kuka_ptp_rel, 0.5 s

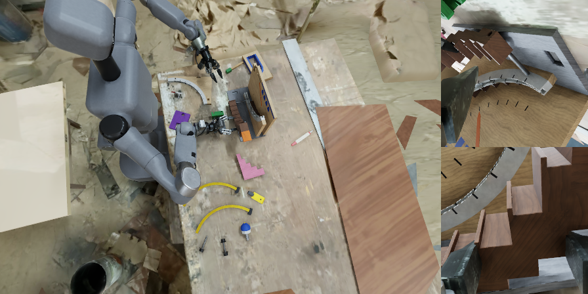R joints -159 -45 81 124 72 34 74, 514 -98 64, 95 18 -25, 16 -98 -9, 60. L joints -21 -3 75 -116 79 -24 -19, 433 183 76, 44 -74 -52, 47 68 -56, 79. Camera 379 -507 1088, 3 26 -96, 100 -8 1

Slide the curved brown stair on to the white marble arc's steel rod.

R: PTP_REL {A1 0.40, A2 -0.42, A3 0.63, A4 -1.18, A5 1.80, A6 -0.17, A7 -1.43}
R: GRIP(18.7)
L: GRIP(80.0)
